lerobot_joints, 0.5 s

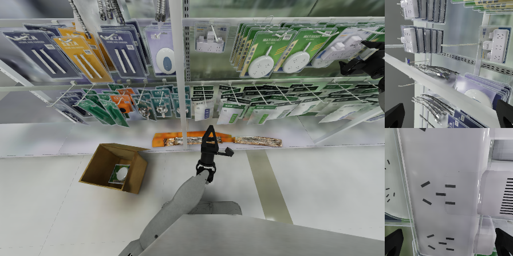R joints -32 -64 17 63 25 25 6, 762 -685 873, 99 14 -1, 1 0 100, 89. L joints -11 13 -39 -109 -89 33 -39, 433 -23 727, 74 -11 66, 66 -9 -75, 89. Torso joints -608. Base. Camera 160 59 1164, 54 0 -84, 0 -100 0
{"right_j1.pos": -32.3, "right_j2.pos": -63.8, "right_j3.pos": 17.3, "right_j4.pos": 63.1, "right_j5.pos": 25.0, "right_j6.pos": 24.7, "right_j7.pos": 5.5, "right_grip.pos": 99, "left_j1.pos": -10.8, "left_j2.pos": 13.3, "left_j3.pos": -39.3, "left_j4.pos": -109.4, "left_j5.pos": -89.1, "left_j6.pos": 33.0, "left_j7.pos": -38.6, "left_grip.pos": 99, "t1.pos": -608.5, "forward.pos": 0.0, "left.pos": 0.0, "turn_left.pos": 0.0}

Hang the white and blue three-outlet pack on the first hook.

{"right_j1.pos": -33.9, "right_j2.pos": -62.6, "right_j3.pos": 17.7, "right_j4.pos": 62.2, "right_j5.pos": 25.5, "right_j6.pos": 24.8, "right_j7.pos": 5.6, "right_grip.pos": 35, "left_j1.pos": -10.8, "left_j2.pos": 13.3, "left_j3.pos": -39.3, "left_j4.pos": -109.4, "left_j5.pos": -89.1, "left_j6.pos": 33.0, "left_j7.pos": -38.6, "left_grip.pos": 100, "t1.pos": -608.5, "forward.pos": 0.0, "left.pos": 0.0, "turn_left.pos": 0.0}
